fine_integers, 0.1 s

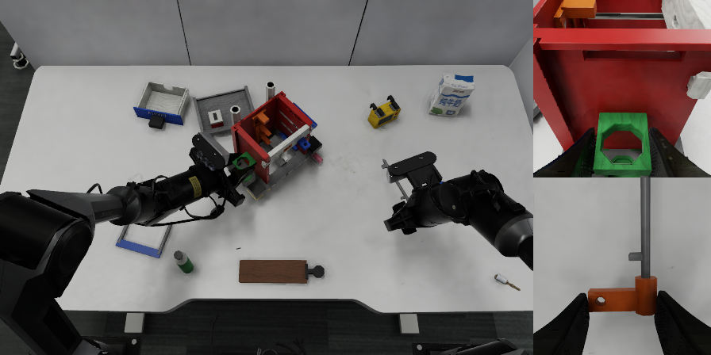R 261 -244 110, 25 5 -97, 39 -92 5, 44. L 367 72 94, 58 -65 -49, -75 -66 0, 32. Camera -14 16 840, 43 1 -90, 2 -100 0
26147,-24405,10951,30485,6385,3974,4429,36702,7172,9411,21953,-9862,12810,3191

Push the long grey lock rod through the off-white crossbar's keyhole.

26721,-21044,12408,30492,7581,3933,0,36707,7182,9420,21963,-9837,12809,0
